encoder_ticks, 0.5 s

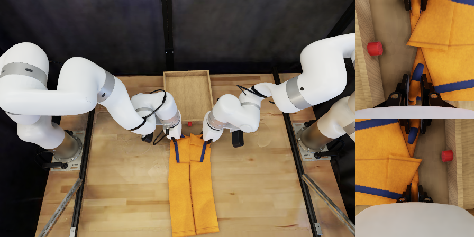R joints 25 16 -26 44 17 20 170, 31 -63 22, 1 18 -98, 100 -10 0, 12. L joints 9 15 -4 45 -3 20 194, 43 56 21, -2 -17 -98, -100 10 0, 18. Camera -327 70 964, 43 -2 -90, -4 -100 0
2333,2225,1756,2547,2239,2277,3977,12,2150,2218,2005,2564,2017,2273,4254,18

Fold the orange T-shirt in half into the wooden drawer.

2348,2182,1729,2550,2188,2318,4005,0,2151,2180,2007,2567,2015,2319,4250,0
